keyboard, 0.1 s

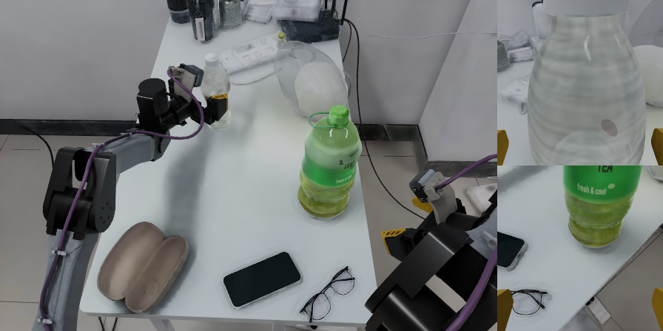R 257 630 380, -58 57 59, 72 2 69, 93. L -119 666 786, 63 9 77, 77 1 -64, 93. Camera 806, -2 78 63, 100 3 0

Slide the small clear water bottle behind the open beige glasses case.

R> x1 L> d2 w3
